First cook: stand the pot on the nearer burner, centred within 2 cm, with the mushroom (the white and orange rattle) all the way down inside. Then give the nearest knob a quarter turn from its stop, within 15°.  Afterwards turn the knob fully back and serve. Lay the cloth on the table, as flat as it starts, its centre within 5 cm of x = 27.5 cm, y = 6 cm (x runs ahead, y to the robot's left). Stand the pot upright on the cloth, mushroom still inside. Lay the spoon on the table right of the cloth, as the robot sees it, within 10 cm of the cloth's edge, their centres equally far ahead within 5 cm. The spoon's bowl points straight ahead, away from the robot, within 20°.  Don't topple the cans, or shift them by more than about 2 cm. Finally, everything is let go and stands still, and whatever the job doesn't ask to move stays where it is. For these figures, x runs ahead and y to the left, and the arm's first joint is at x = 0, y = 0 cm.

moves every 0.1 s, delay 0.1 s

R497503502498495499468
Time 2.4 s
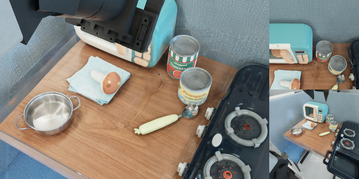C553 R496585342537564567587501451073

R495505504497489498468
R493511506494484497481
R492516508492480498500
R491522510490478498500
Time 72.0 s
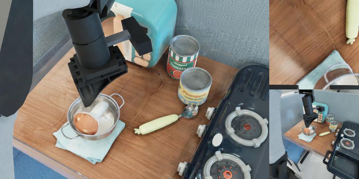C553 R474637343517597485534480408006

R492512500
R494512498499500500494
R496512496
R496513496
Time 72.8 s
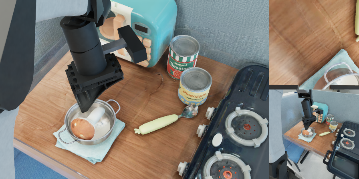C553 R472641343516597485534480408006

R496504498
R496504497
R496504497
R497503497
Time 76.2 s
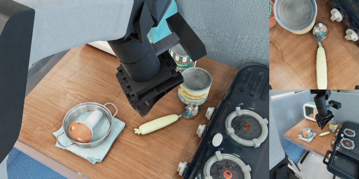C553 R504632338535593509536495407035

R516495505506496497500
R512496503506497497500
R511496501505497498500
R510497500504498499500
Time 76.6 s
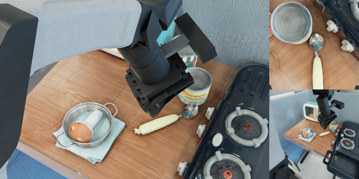C553 R507632338537592511537497407035

R512496500504498499500
R510497500504498499500
R507497501504498499500
R504496502503498499500
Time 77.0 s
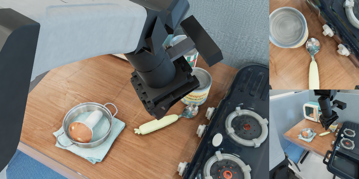C553 R510633337538592512536497407035

R503495503503498499500
R503495503503498499500
R503495503503498500500
R502496503503498500500
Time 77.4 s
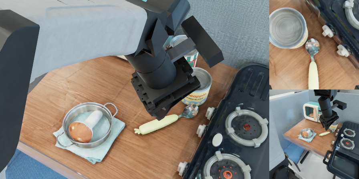C553 R510632337538591514537498407035

R502498501
hold
hold
hold
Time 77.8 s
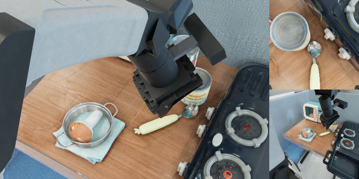C553 R511631338538591516539500408035

hold
R506511504500501499500
R511519507501501499500
R511520507
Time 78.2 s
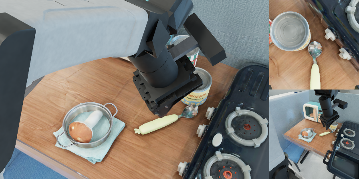C553 R512632339539590518538501408035

R509527505
R505529503
R503528502
R503526501
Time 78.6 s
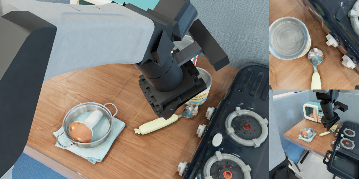C553 R514637340540590518538502407035

R502522501
R501520500
R499519499
R498520498497500502500
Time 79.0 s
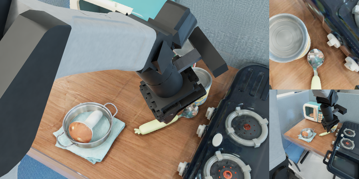C553 R514640340540590519538502407035

R498521497496500502500
R498519497496500502500
R498516497497500502500
R498513498497500502500
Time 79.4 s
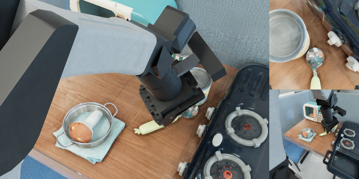C553 R514643339540590518538502408035

R499512499497500502500
R499511498497500502500
R499511499497500502500
R499508499
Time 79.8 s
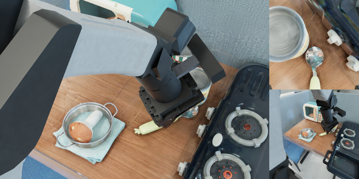C553 R514645339539591516538500408035

R500504500
hold
R501498502
R501498502
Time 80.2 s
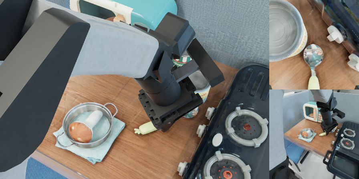C553 R513646339538591515538500408035

R501498502
R501498501
hold
hold
hold
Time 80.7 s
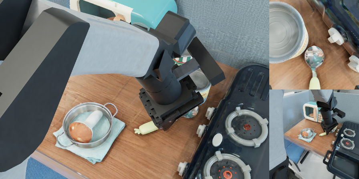C553 R514646339538591516538500408035

R500500499500500500493
R500500500500500500493
R500500499500500500487
R500500499500500500487
R500500500500500500487
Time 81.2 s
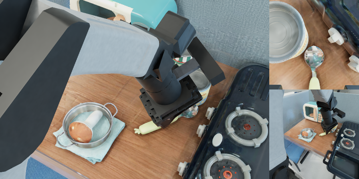C553 R514646339538591516538500408019

R500500500500500500489
R500500499500500500493
R500500499500500500493
R500500499500500500493
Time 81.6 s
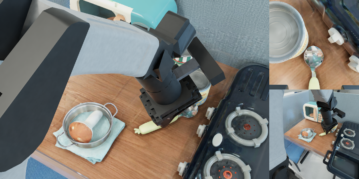C553 R514646339538591516538500408017

R500500499
R500500500
hold
R498492499499497500490
R497484498499494500490
R494479495500490500490
R492475494502486499490
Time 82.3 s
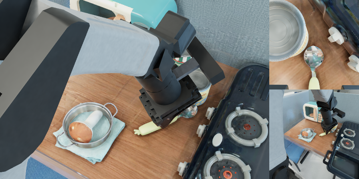C553 R513645338537592515542498409017

R488477489503482499490
R483485482502479499490
R480494477500477500490
R479498478500475500490
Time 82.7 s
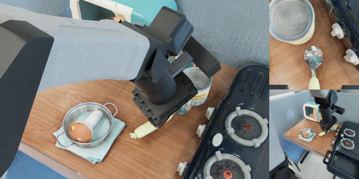C553 R508640333533592522557499418017

R481497481502474499490
R483494483503474498490
R485493486504474497490
R487494488505475497490
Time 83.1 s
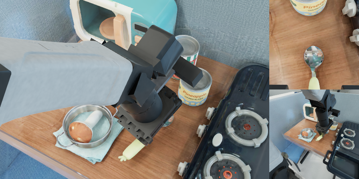C553 R502640325526592528575499434017

R492495495505482497490
R494500496504486498490
R496504499504489497490
R496505498504492498490
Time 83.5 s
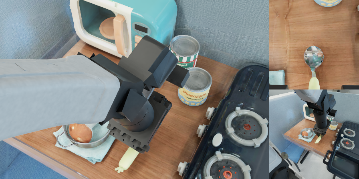C553 R500641322522592533584499446017

R497504498503495498490
R500502501503497498490
R500502503503498498490
R499504502503498499490
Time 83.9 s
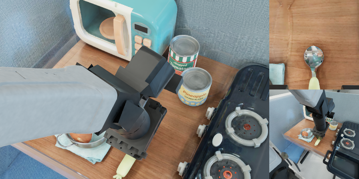C553 R498643320521592534586499449017

R498506500
R498506500
R499504501
R500502502
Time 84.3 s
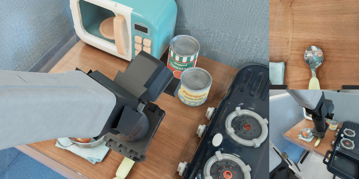C553 R498645320520592534587500450017

R500501502
hold
hold
hold
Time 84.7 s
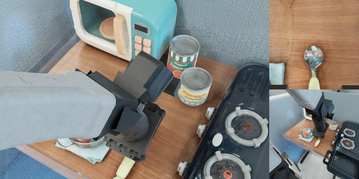C553 R498645320520591535587500450017

hold
hold
R501498502
R501498501
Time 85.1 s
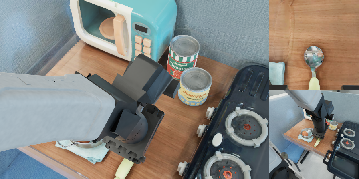C553 R498645320520591536587500451017

R501498501
hold
hold
R501499500500500500517
R501499500500500500517
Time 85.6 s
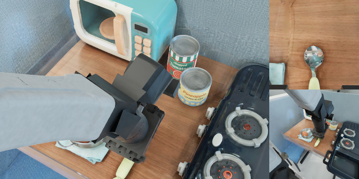C553 R498645320520591536587500451018

R500499500500500500515
hold
hold
hold
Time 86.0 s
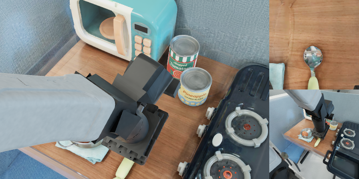C553 R498645320521591536587500450034

hold
R493493491495500503500
R486486482491501506500
R485468482489501507500
R487455484489501507500
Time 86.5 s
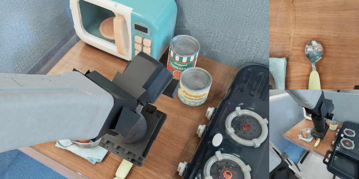C553 R496641318517593532587501450034

R491445490490501506525
R491443491489501506525
R491449492488501506515
R491455493489501505500
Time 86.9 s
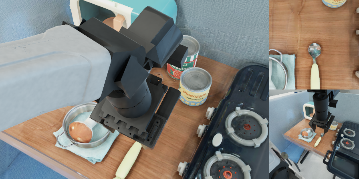C553 R497621320516594530587501451060

R492469493490501505500
R494482493490501505500
R494496492491502505500
R494502492492502504500
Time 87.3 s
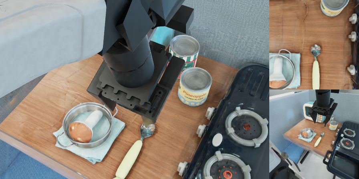C553 R497610321514595527587501451060

R495505493494502503500
R497504496495501502500
R499504498496501501500
R499504499496501501500
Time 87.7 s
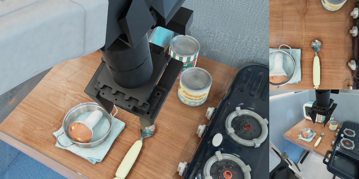C553 R496611319513596524587501451060

R500503499497501501500
hold
hold
hold
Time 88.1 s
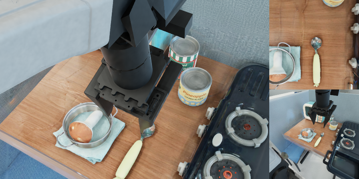C553 R496612319512597522587500451060

hold
hold
hold
hold
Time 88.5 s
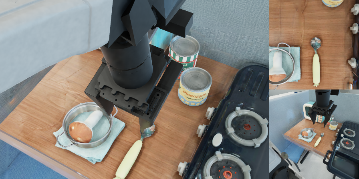C553 R496612319512597522587500451060

hold
hold
hold
hold
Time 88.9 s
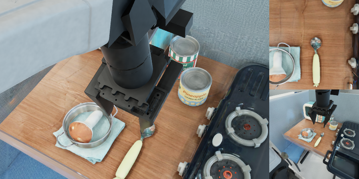C553 R496612319512597522587500451060

hold
hold
hold
hold
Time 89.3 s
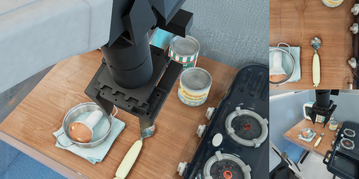C553 R496612319512597522587500451060

done
